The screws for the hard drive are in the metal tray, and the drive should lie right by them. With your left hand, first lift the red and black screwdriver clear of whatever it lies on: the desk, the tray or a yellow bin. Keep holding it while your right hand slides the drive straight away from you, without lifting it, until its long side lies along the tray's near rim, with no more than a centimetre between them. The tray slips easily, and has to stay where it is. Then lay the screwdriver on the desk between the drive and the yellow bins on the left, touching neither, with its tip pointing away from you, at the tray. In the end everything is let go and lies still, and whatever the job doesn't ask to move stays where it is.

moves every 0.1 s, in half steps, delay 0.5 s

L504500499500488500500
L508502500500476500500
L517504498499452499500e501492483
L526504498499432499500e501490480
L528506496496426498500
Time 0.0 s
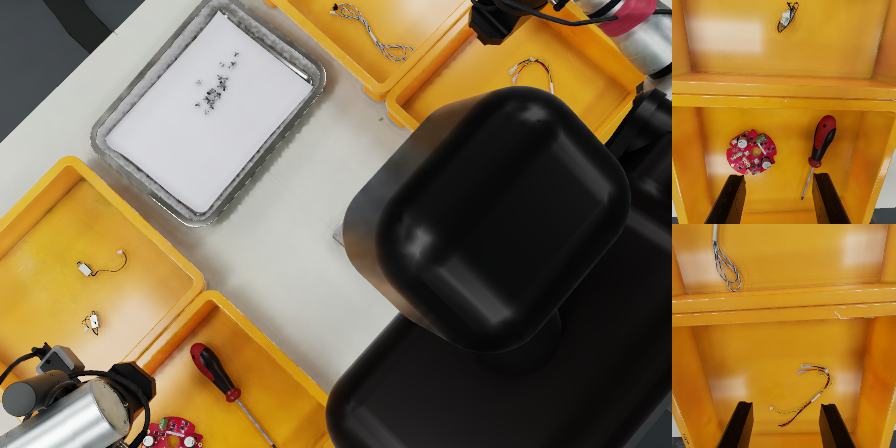C581 R560754364499600500574501567048e607705322 L428750229498600508564495577048e466709176

L528508496496422498500
L531508498499420499500e502494487
L530508497499420499500
L528510496497422497500
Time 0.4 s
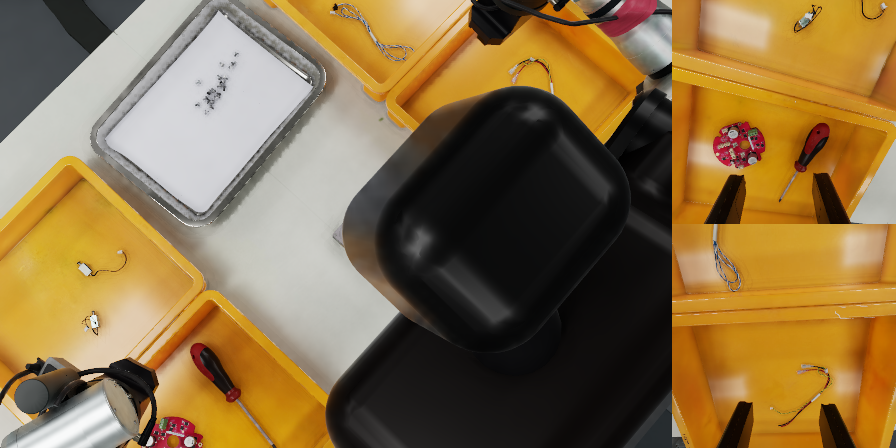C581 R560754364499600500574501567048e607705322 L431751229497600507540494592048e467708174

L531512498499420496500e500494492
L530514497499420499500
L528514496499422499500
L533518497502420496500e510502493
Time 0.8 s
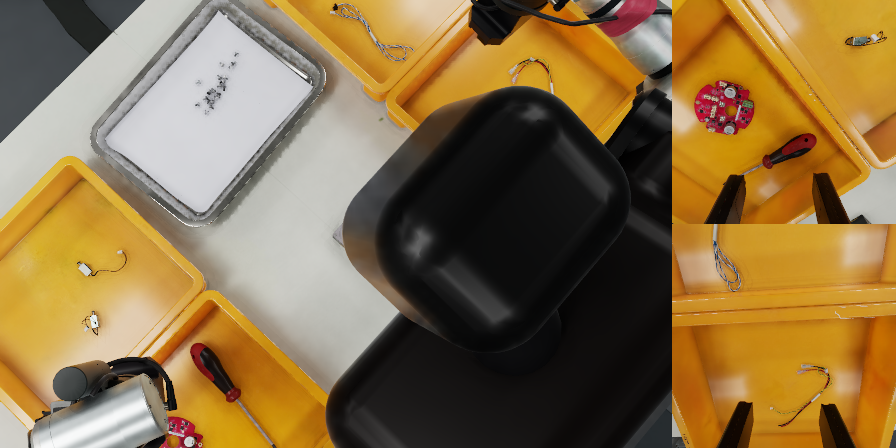C581 R560754364499600500574501567048e607705322 L436752229494600503480496598048e468708172

L530518497500420497500
L530518497500420497500
L533520500502420496500e524510497
L533522497502420496500e528510496
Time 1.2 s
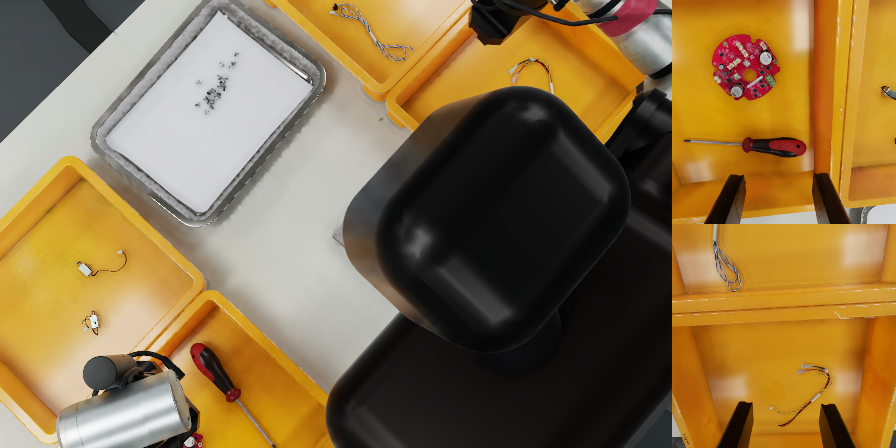C581 R560754364499600500574501567048e607705322 L442754229495600499426497568048e469708171

L530522497501420499500
L531524498501422499500
L531522498503424497500e545516502
L523516498501446499500e524504494
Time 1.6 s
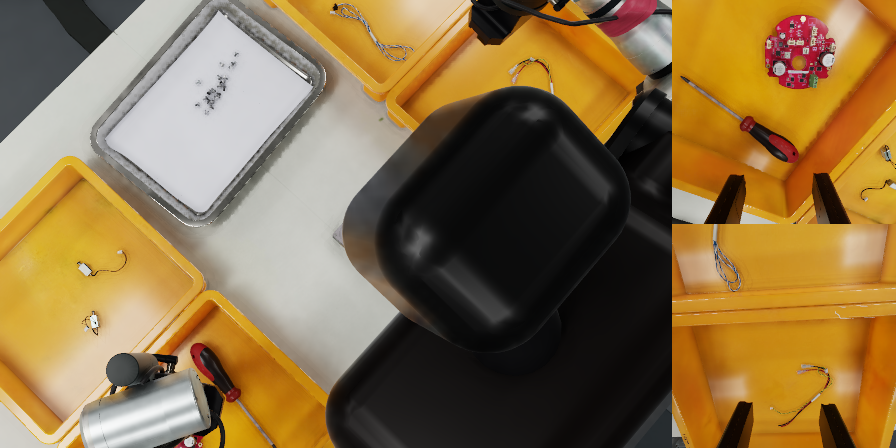C581 R560754364499600500574501567048e607705322 L448758228498600498401498512048e474710171

L516512499500468500500
L508506500500484500500
L506502500e499496496
Le495494494
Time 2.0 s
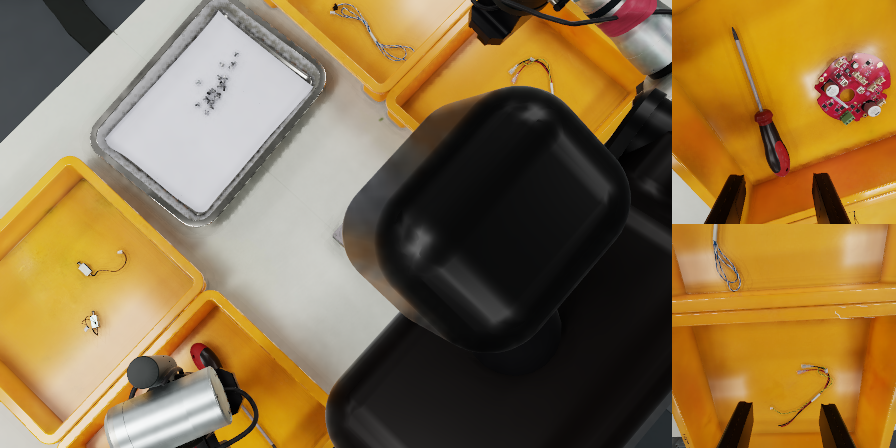C581 R560754364499600500574501567048e607705322 L454762228500600499411499454048e482714172

hold
hold
hold
L500512503
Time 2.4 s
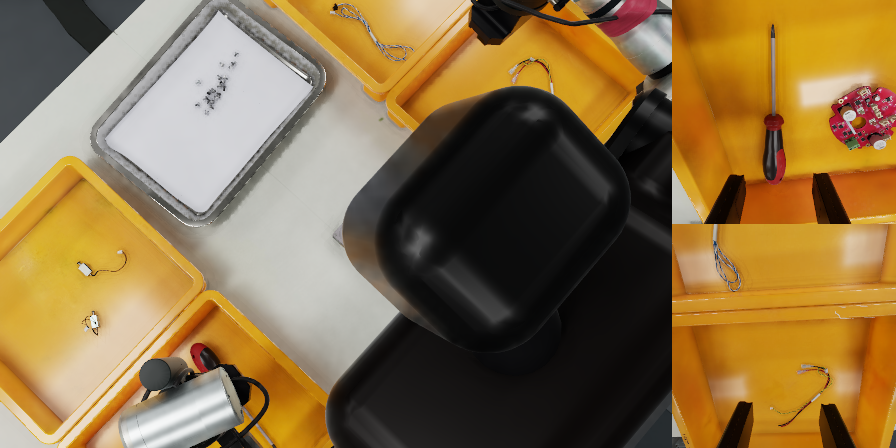C581 R560754364499600500574501567048e607705322 L456764228500600500424500435048e485715171

L498524507
L497550514e483494499
L495568524500502500500e479498506
L494572520
L494570520
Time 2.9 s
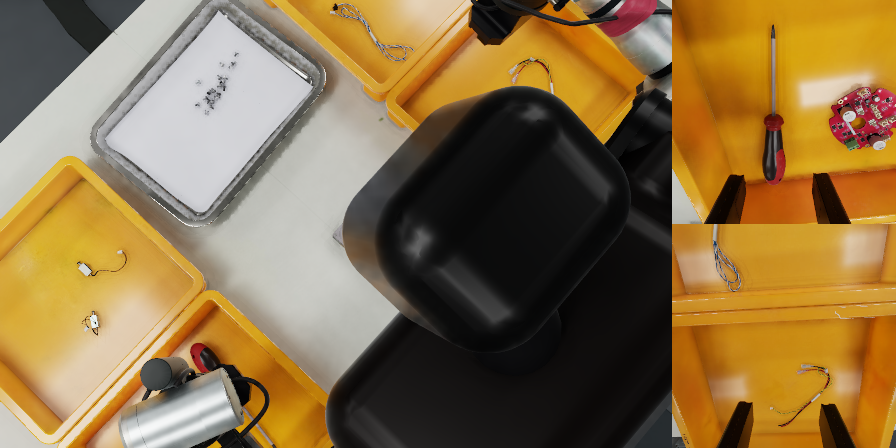C581 R560754364499600500574501567048e607705322 L456765228500600500424500435048e484714171

L495556515
L497544511
L497528508
L498516504
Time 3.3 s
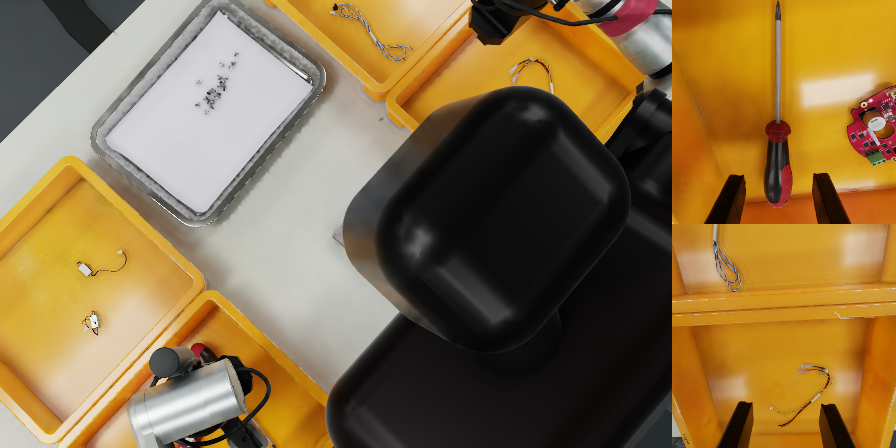C581 R560754364499600500574501567048e607705322 L456776231500600500423500436048e482714172

L496506504501502501460
L497502503501502501460
L499498501500500500465
L499498501500500500474
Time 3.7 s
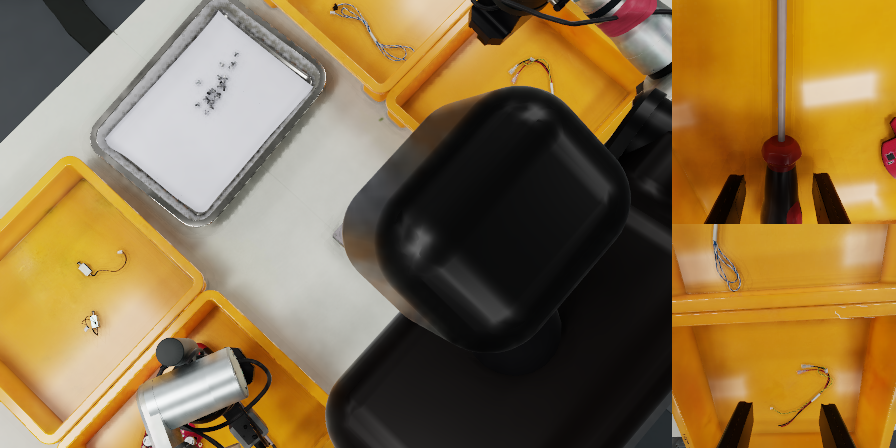C581 R560754364499600500574501567048e607705322 L455787233501600499423500436048e483716176

L499498501500500500474
L499498501500500500474
hold
hold
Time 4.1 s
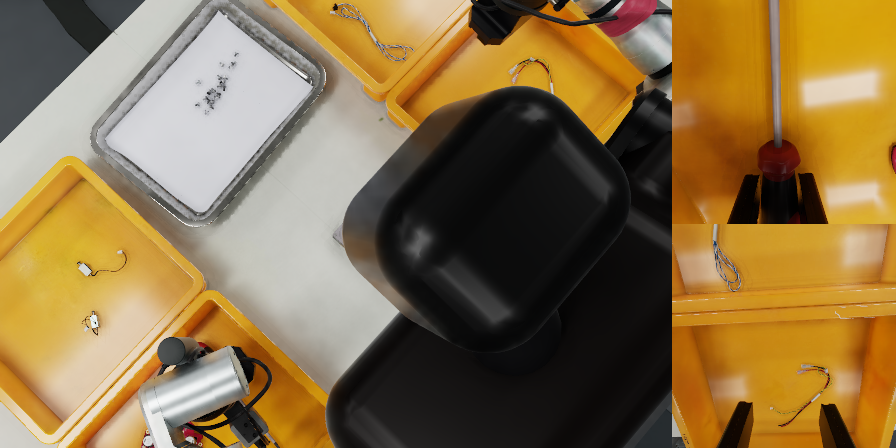C581 R560754364499600500574501567048e607705322 L455788234500600500423500437026e483716176

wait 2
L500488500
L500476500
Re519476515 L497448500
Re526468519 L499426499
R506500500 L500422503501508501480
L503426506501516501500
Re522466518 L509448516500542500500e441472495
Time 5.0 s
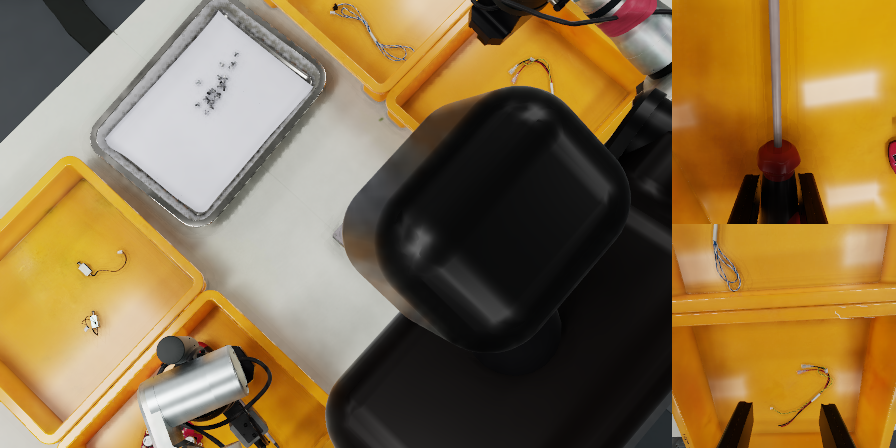C581 R560754364499600500574501567048e607705322 L455786234501600500423500437026e482716176

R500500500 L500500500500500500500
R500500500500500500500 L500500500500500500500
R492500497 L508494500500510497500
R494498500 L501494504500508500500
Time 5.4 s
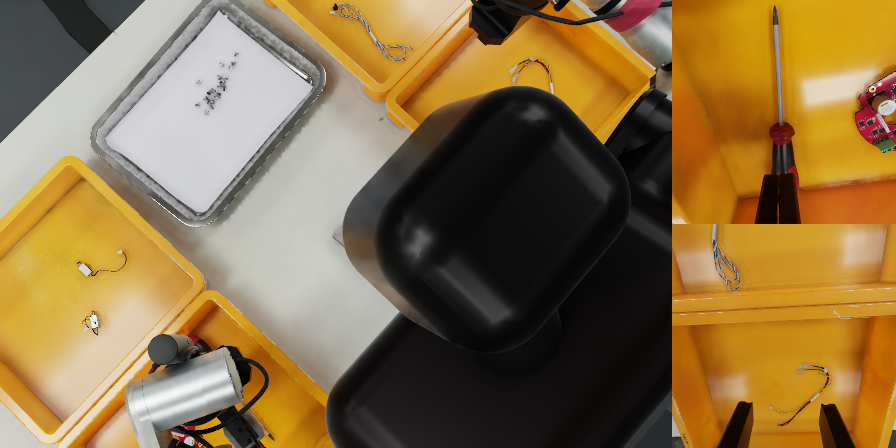C581 R560754364499600500574500567048e610702324 L456772234501600500420500440000e479714174

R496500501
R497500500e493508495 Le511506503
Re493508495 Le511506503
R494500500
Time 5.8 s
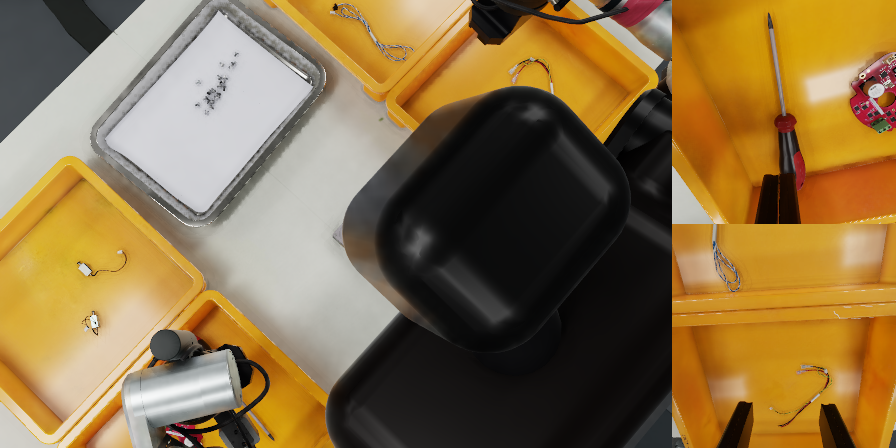C581 R560753364499600501574501567048e611699325 L456768235501600500415501448000e474712173

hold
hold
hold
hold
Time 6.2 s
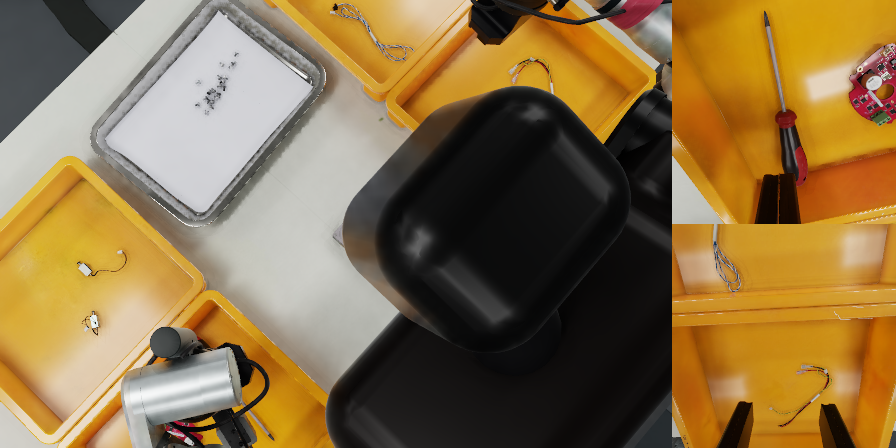C581 R559754364498600500575501567048e611700325 L456767236501600500414501450000e474712174

hold
hold
hold
L500504500500498500540
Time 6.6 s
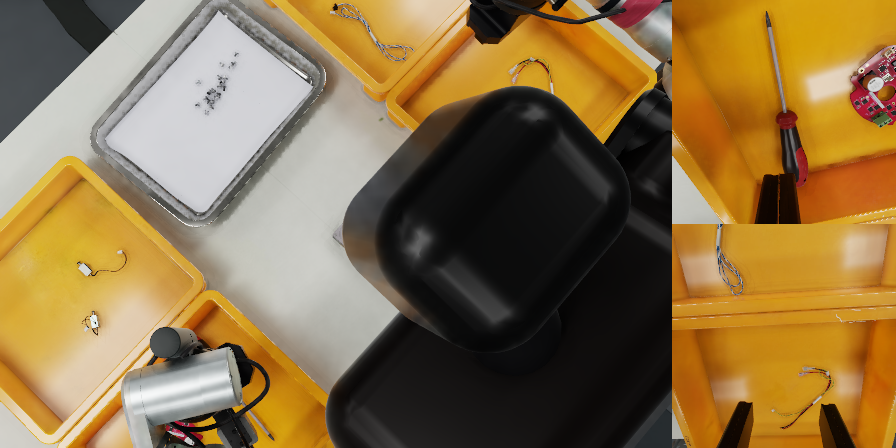C581 R559753364498600501575501567048e611700325 L456768236501600500414501449000e475712174

L499506501500496500540
L496514501500490500538e483488494
L491520502501488501518e478486493
L490520501499490501506
L493522504500488500500
L493526507501488501500
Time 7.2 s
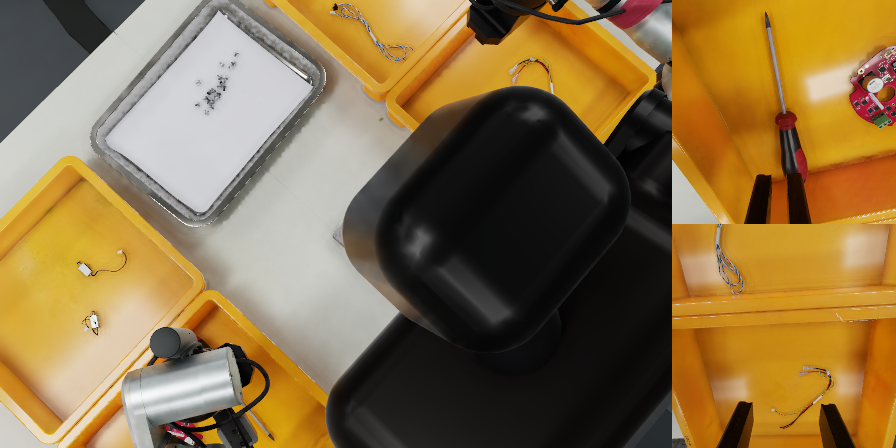C581 R559753364498600501575501567048e611700325 L456768235501600500414501449020e475712174

L493528504500488500500e490498504
L496540504500490500500e488498505
L491550505
L496550504
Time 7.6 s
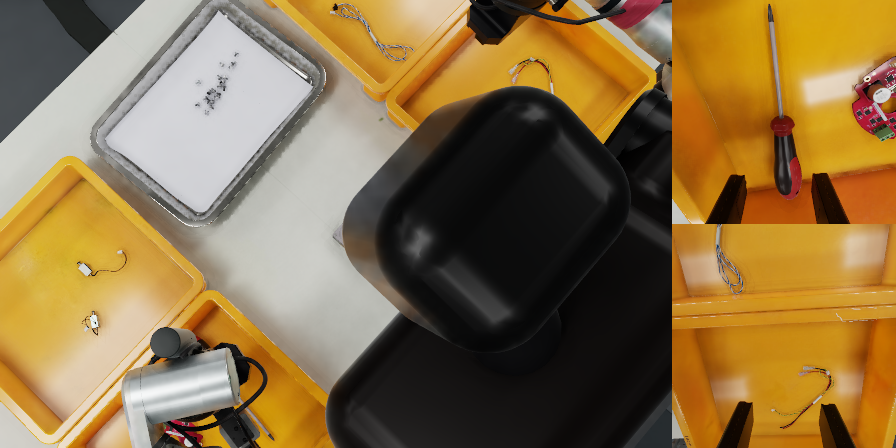C581 R559753364498600501575501567048e611700325 L455772235501600499419500441047e473711174

L498546507
L500530506
L500518506
L500506506500500500460
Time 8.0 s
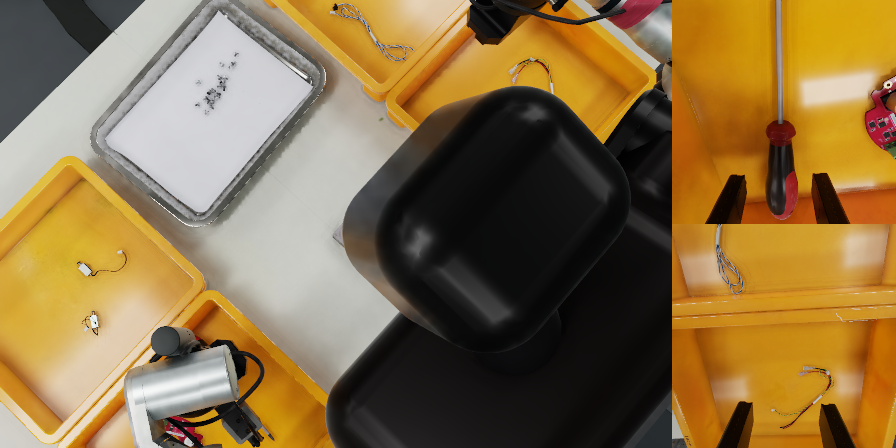C581 R559753364498600501575501567048e611700325 L453780236500600500424500435047e473712175

L500500506500500500460
L500498506500500500466
L498498504500500500475
L500498503500500500475
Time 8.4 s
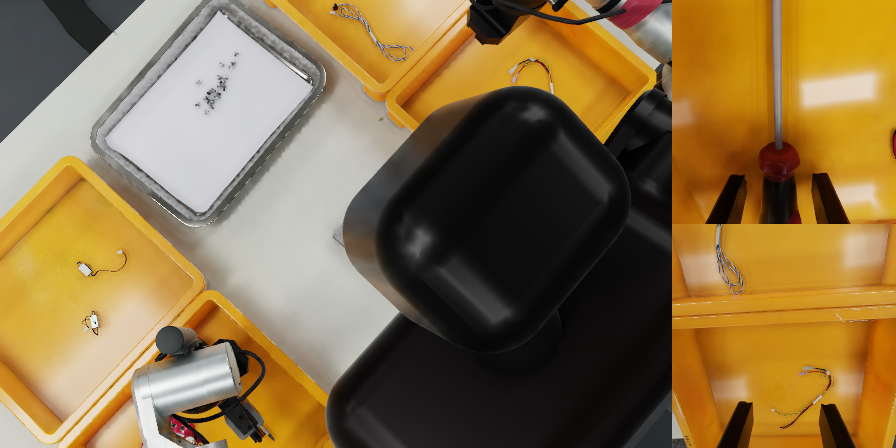C581 R559753364498600501575501567048e611700325 L453788236500600499424500435047e474713176

L501498504503500500475
L500498503
hold
hold
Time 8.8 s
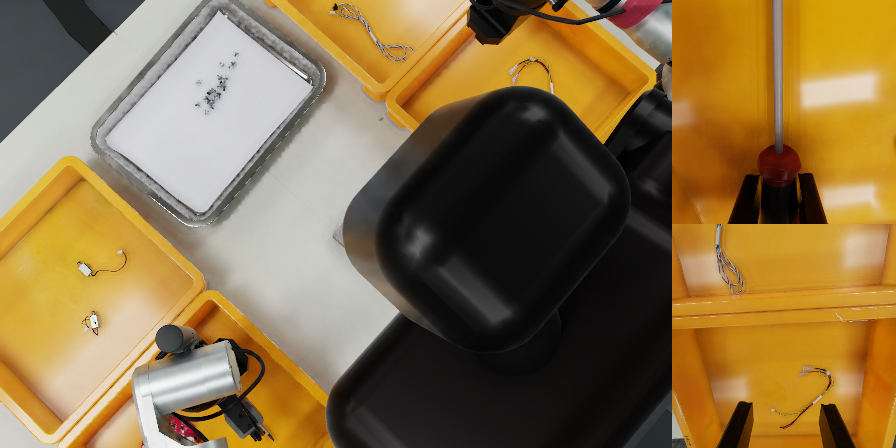C581 R559753364498600501575501567048e611700325 L453788236500600499424500435026e474713177

hold
hold
hold
hold
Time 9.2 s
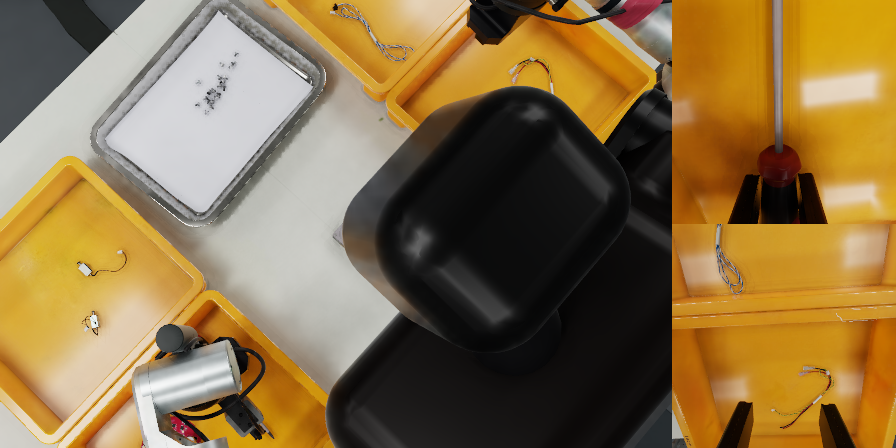C581 R559753364498600501575501567048e611700325 L453788237500600500424500435026e474713176

L501488499
L503476497
Re515474516 L503448494
Re519464521 L505424493
R504500499 L506420497499508501490
L508426500499518501490
Re515466519 L514448515500542500490
Re519456523 L516468526501564501490e443470509
R506500500 L523482531500578500490e436468519
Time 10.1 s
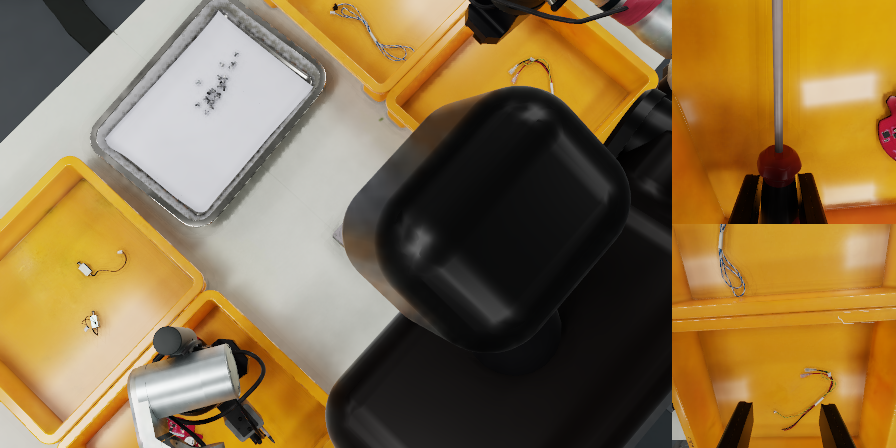C581 R559753364497600501575502566048e612698326 L454780236501600500424501435026e472712175

L520490533501586501490
R492502483 L523496536501586501490
R487504468497500503500e514476506 L525496536500586500490
R474510439497496506500e516484499 L524498538500586500490
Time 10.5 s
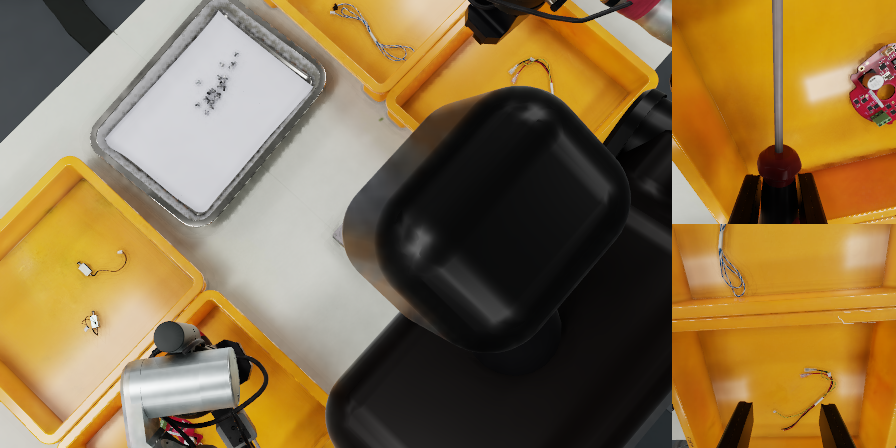C581 R559753364497600501575501567048e614695328 L456768237501600499411500453026e467708174

R468514418497494506500 L521500538501586501490e460482545
R459516399495494507500 L523500536500584500490e463482548
R458516395493494507500 L521498535500586500490
R458516392491494508500 L521498538501586499490
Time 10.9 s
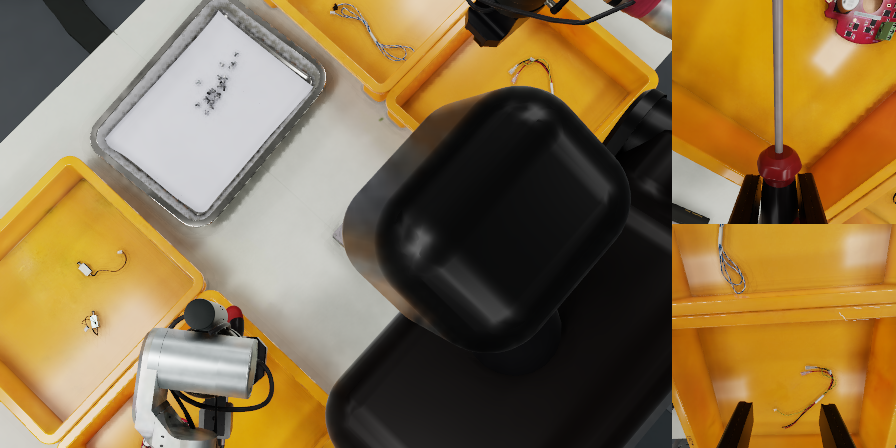C581 R558754362497600500575502566048e615693328 L461766244500600499401501515026e457703179

R456516393494494508500e492518488 L524500538501586499490
R455516392494494508500e488518492 L525500539501584501490
R455516392493492507500 L527500538501584501490
R456516391493494507500 L527506538501586499490
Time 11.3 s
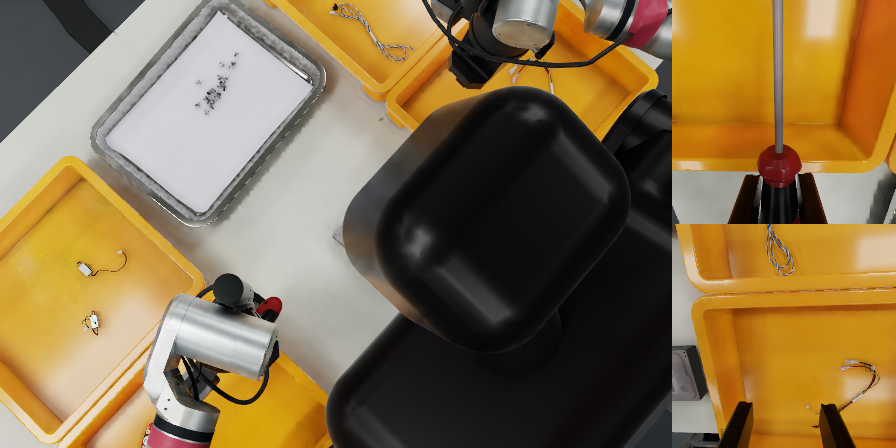C581 R550756342492600498572507569048e615695325 L467766251500600499436501577026e449701190

R456516391494496505500 L524512538500584500490
R459516394496496504500 L524516535500580500490
R462514397496496504500e458532484 L524520535500578500490
R474510421494496503500e469518499 L517516525500556500490
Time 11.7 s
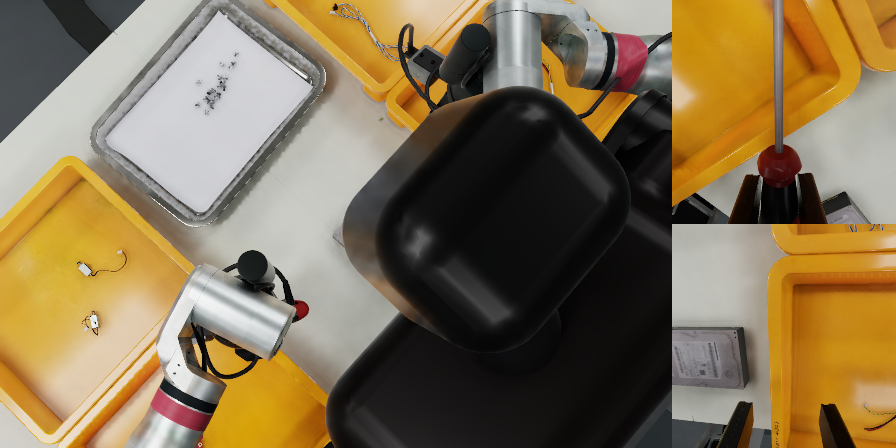C581 R542759324488599495569512571048e613701321 L472766258500600499488501599026e446699199

R484508447496496501500 L512510519500536500490
R495506474 L504504510500518500490
R505504487 L501500504
R507504496
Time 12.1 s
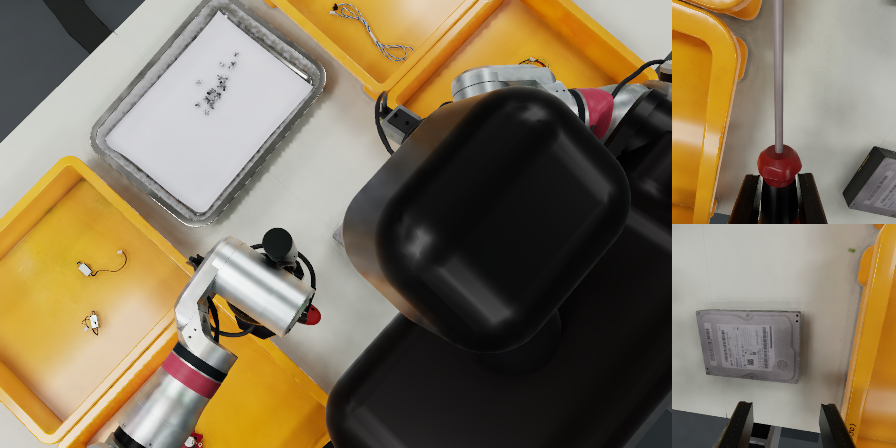C581 R532762304485599493568516572048e606710315 L477769265501600499548501588026e445698209

R507504496
R507504496
R507504496
R504502496
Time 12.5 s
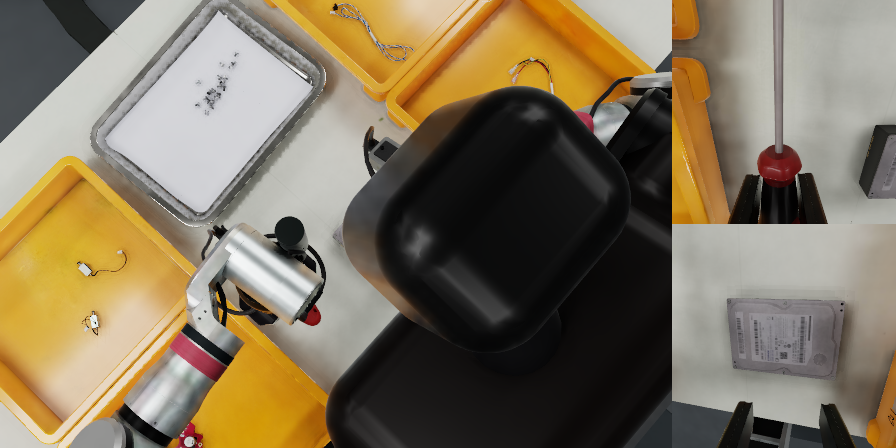C581 R528763295483598491566518573048e601713313 L479771268501600499567501574026e445698214

R503502497
hold
hold
hold
R505514490503500497500
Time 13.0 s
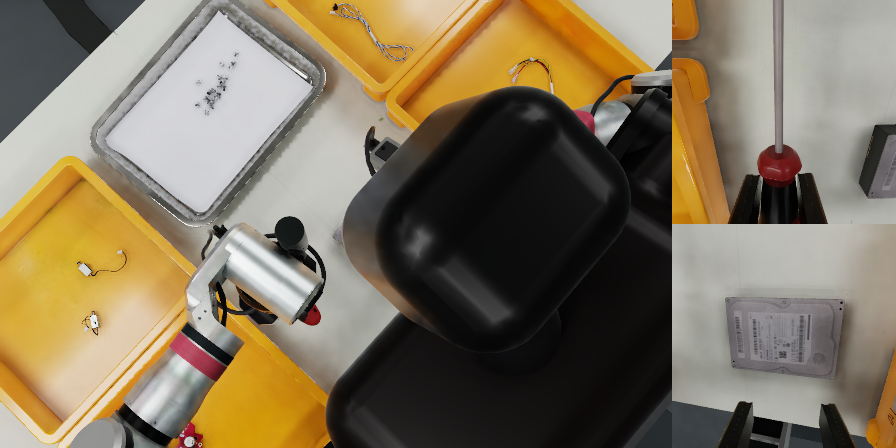C581 R529763295484598491566518573048e601713314 L479771268501600499567501574026e445698214

R508526482507500496500
R514550460514502492500
R521568446519504491500
R519580444515500489500e488520457
R512582457512500492500e484516465
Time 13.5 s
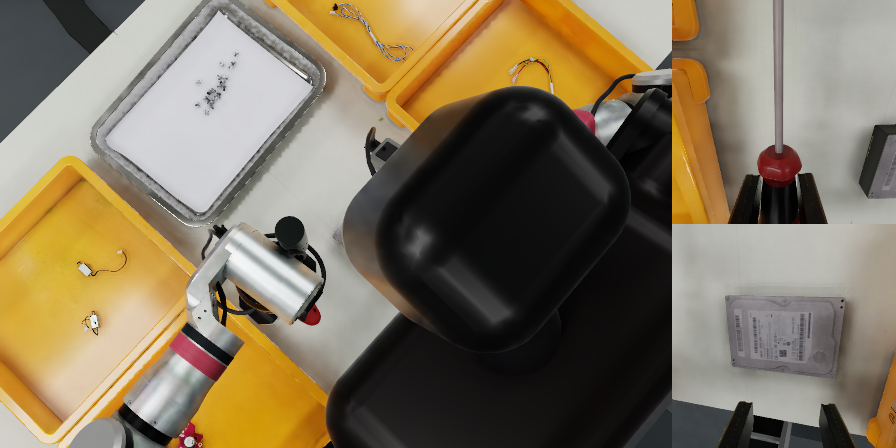C581 R529764295484598491566517573048e601713313 L479771268501600499567501574026e445698214

R495566486509500498500
R483552502
R468528527505498506500
R457510539509496510500
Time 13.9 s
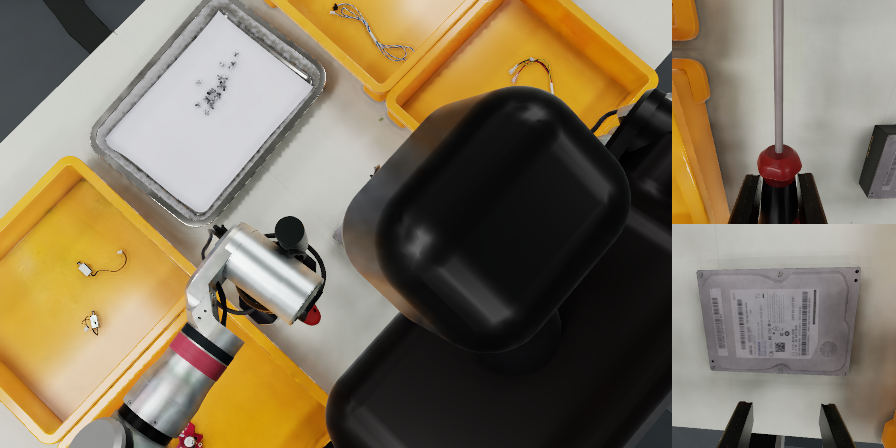C581 R533775287490599502569505573048e600716306 L479771268500600499567501574026e445698214

R451500550514496515500
R444496560518496519500
R442494561519494521500
R444494560519494521500
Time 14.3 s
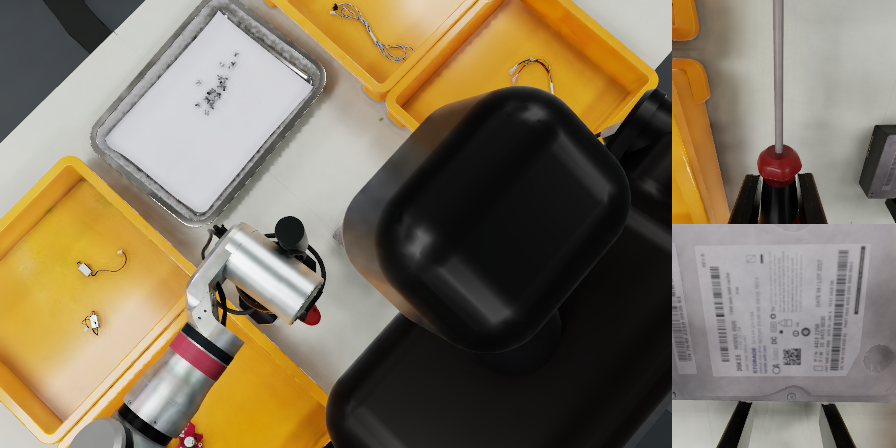C581 R532788284492599507568501573048e597719303 L479771268500600499567501574026e445698214

R442494558519496521500
R442492558519496521500
R442492558518498519500
R444492557518498519500
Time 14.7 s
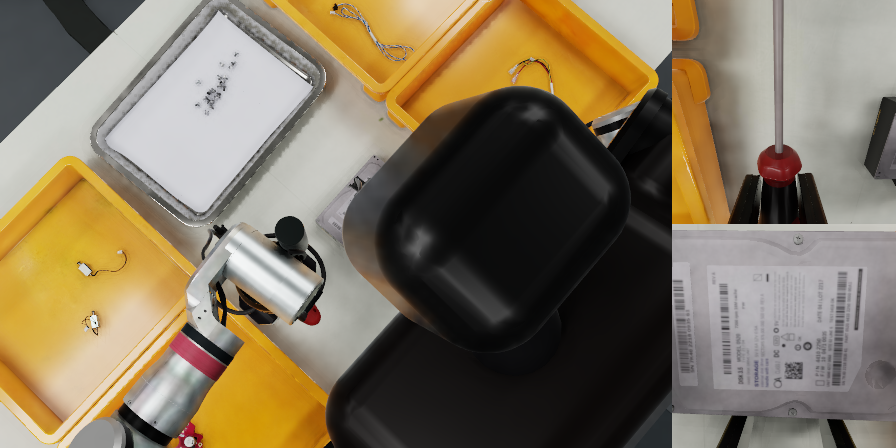C581 R523789293481597515566501575048e594719306 L479771268500600499567501574026e445698214

R448494550514500515500e485504498
R453494543508500512500e482506498
R460494534504502507500
R470494530
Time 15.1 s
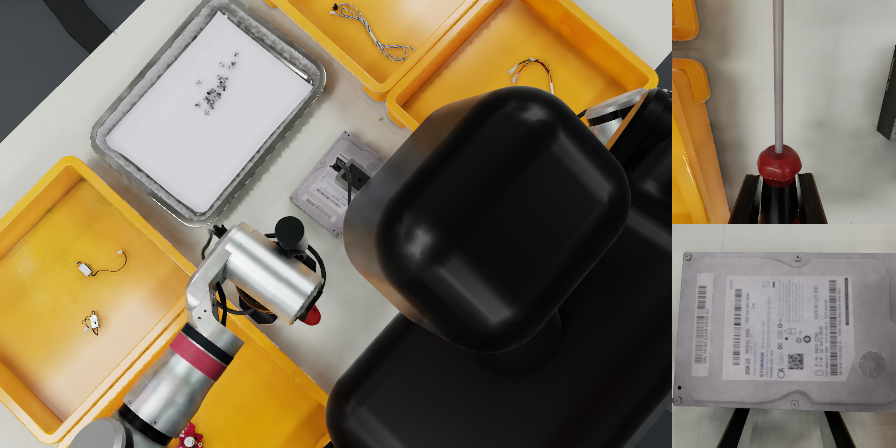C581 R511789305466590527563501578048e592718309 L479771268500600499567501574026e445698214

R477494519
R482494516
R488494511
R491494508
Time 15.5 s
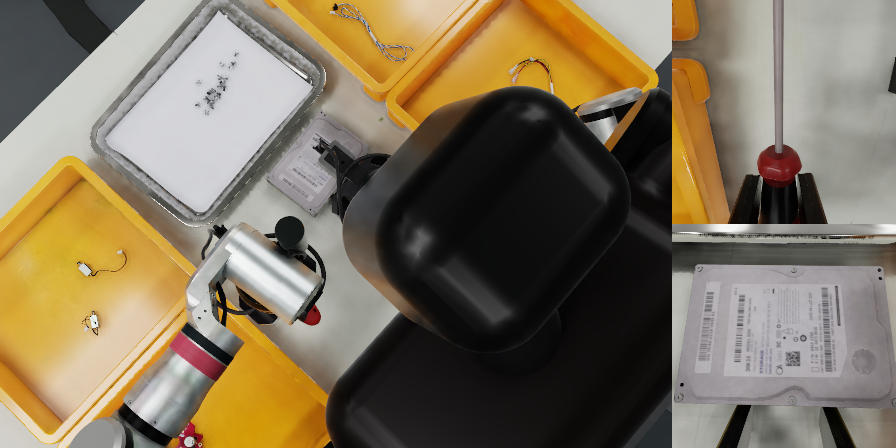C581 R503789312459586532562501578048e589719309 L479771268500600499567501574026e445698214

R493494507
R493494507
R494494505
R494494505
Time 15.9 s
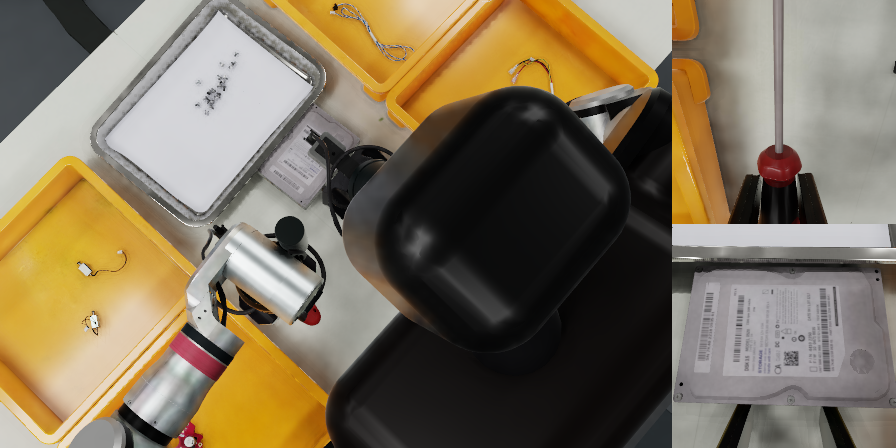C581 R500788315459585532563501578048e586719310 L479771268500600499567501574026e445698214

R493494507
R494496505
R497498503
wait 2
R504498496 L505510509
R509496492 L509520516
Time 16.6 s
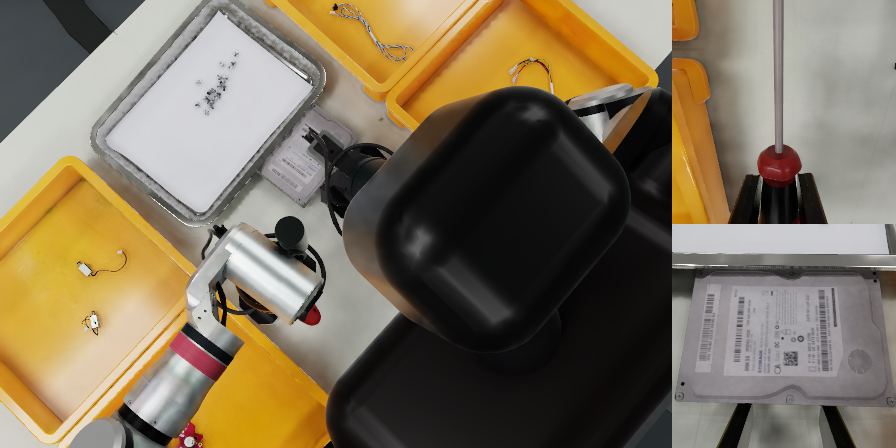C581 R500788315459585532563501578048e586719311 L479771268500600499567501574026e445698214

R523484484 L517540525
R538476479497500497500 L519556529
R546458485495500494500 L516560518
R548442493495502491500 L511558506
R545432502495502491500 L504546499
R542434502492502491500 L506534497
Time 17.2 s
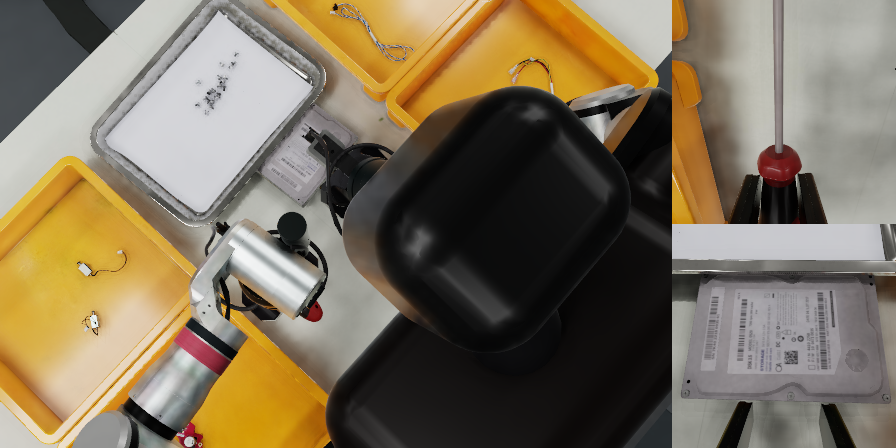C581 R500786315458584533563501578048e588719311 L480774270500600499567501574026e447700216

R532452503495502494500 L503522497
R523468501496502496500 L506516497
R514486498 L504508499e510510496
R504496499 L503506500
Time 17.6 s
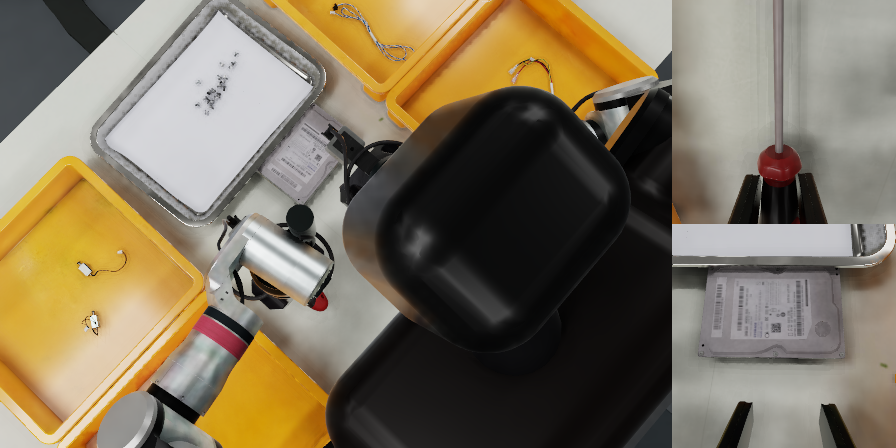C581 R510774313463588531564500577048e594716313 L482786273500600499567501574026e452704220

R503502497 L504504499
R503502497 L504504499
R503502497 L504504499
R503502497 L504504499
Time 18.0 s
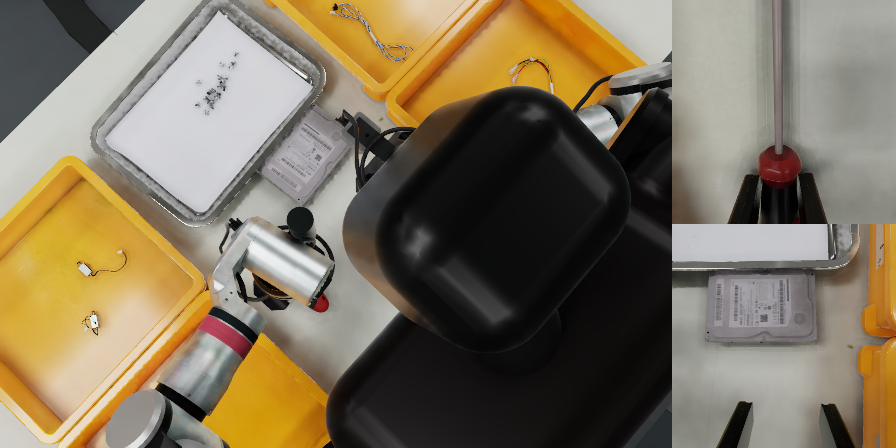C581 R514767314466589529565500576048e597714316 L482789273500600499567501574026e454705220

L503504500
L503504500
L504504499500498500523
L504504499500500500523
L504504499500500500519
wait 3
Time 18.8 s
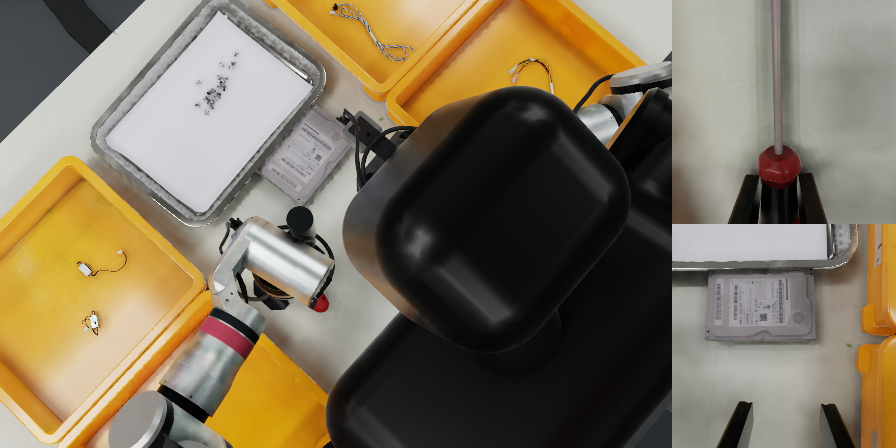C581 R514766314466590528565500576048e597714316 L482789273500600499567501574027e454706219

hold
L500490500
L500480500
L494452500
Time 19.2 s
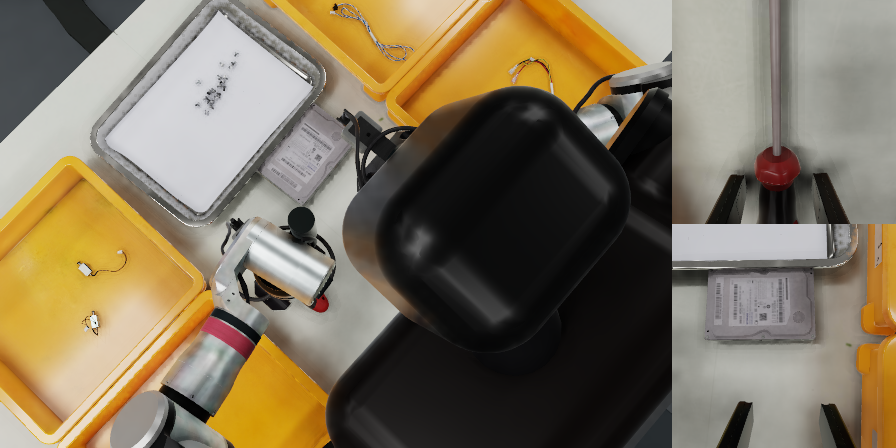C581 R515767313466590528565500576048e597714316 L482790273500600499567501574047e454706219

L490428501
L484414504
L483408502
L483428502
L489452502e485484495
L494476500
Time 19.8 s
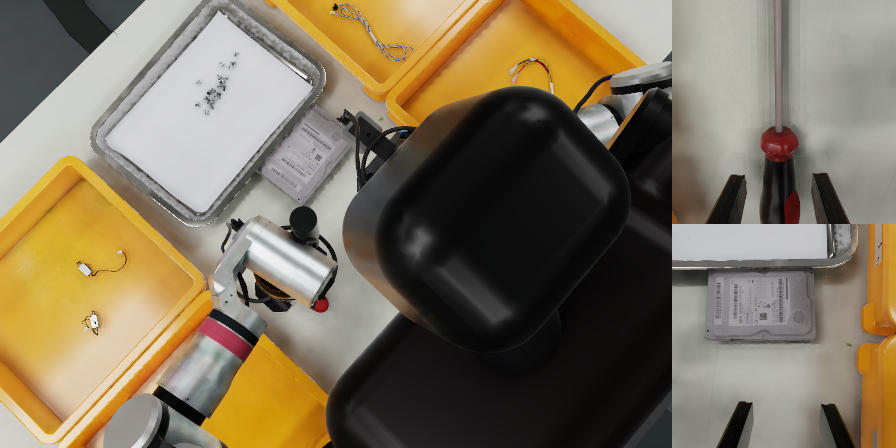C581 R515767313466590528565500576048e597714316 L483783272500600498567501574047e452704219

L497490503
L496498501
L496498501
L496498501
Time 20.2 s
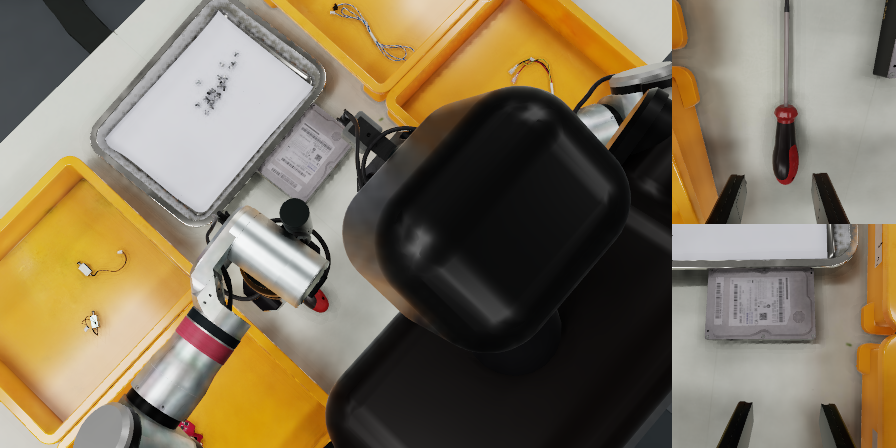C581 R515767313466590528565500576048e597714316 L480768272500600498567501574047e447699218

hold
hold
hold
hold
hold
